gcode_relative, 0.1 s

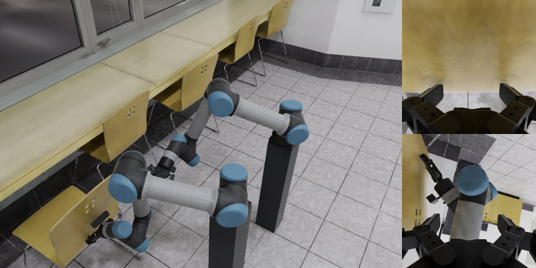R 392 381 -19, -12 92 -37, -95 -21 -21, 85. L 557 651 -195, 77 1 -63, 1 -100 0, 85. Camera -466 1230 1249, 44 -65 -62, -83 -56 0

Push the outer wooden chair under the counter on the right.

T1 G91 G1 X0.0 Y0.0 Z0.0 A0.0 B0.0 C0.0 S84.7
T2 G91 G1 X6.0 Y-0.3 Z-0.2 A0.0 B0.0 C0.0 S85.0
